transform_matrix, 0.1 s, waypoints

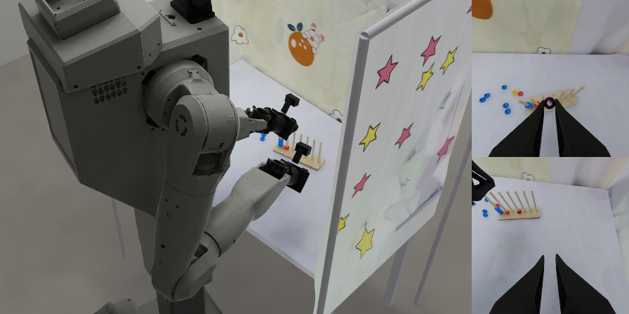R 437 -15 148, 69 26 -67, 35 -94 -1, 19. L 550 186 155, 79 15 -60, 19 -98 1, 18. Base. Camera -471 -1095 1563, 38 62 -69, 85 -53 0
right matrix: 0.629 0.348 0.695 0.437 0.228 -0.937 0.263 -0.015 0.743 -0.007 -0.669 0.148; gripper: 0.019
left matrix: 0.587 0.192 0.786 0.550 0.121 -0.981 0.149 0.186 0.800 0.008 -0.600 0.155; gripper: 0.018
base: 0.000 0.000 0.000

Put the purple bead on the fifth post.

right matrix: 0.625 0.363 0.692 0.437 0.243 -0.932 0.269 -0.015 0.742 0.000 -0.670 0.148; gripper: 0.020
left matrix: 0.591 0.206 0.780 0.559 0.117 -0.979 0.169 0.171 0.798 -0.009 -0.603 0.143; gripper: 0.016
base: -0.001 0.000 0.001
